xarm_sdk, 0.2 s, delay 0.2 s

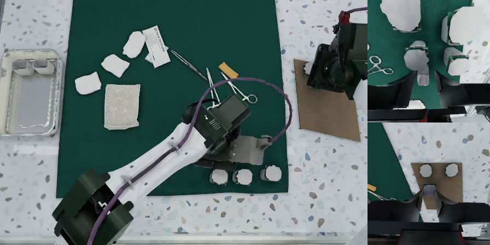R 465 -329 58, 47 -11 -88, -24 -97 0, 34. L 288 -41 28, -7 -27 -96, -98 18 2, 53. Camera 160 8 843, 24 2 -97, 0 -100 -2
right.set_servo_cartesian([465.3, -329.2, 58.5, -179.8, -28.9, -13.9])
right.set_gripper_position(333)
left.set_servo_cartesian([287.6, -40.6, 28.4, 178.7, -15.9, -99.9])
left.set_gripper_position(528)

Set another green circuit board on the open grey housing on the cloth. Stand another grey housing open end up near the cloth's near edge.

right.set_servo_cartesian([460.3, -325.2, 67.5, -179.7, -29.5, -13.9])
right.set_gripper_position(223)
left.set_servo_cartesian([289.5, -47.3, 63.6, 180.0, -43.9, -101.8])
left.set_gripper_position(533)
